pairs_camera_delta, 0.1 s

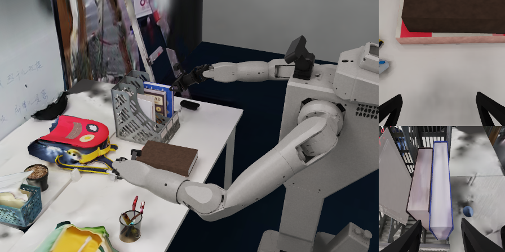R -87 -208 2261, -79 29 55, 35 -53 78, 47. L -235 225 1911, 18 28 94, 96 16 -23, 89. Base. Camera 1360, 0 -83 -56

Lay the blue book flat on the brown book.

R: position x=-4 y=+0 z=+2 rotation rx=+0.1 ry=+0.0 rz=+0.0 grip=-1 | L: position x=+0 y=+0 z=+0 rotation rx=+0.1 ry=-0.1 rz=+0.0 grip=+1 | base forward=+0 left=+0 turn_left=+0.0
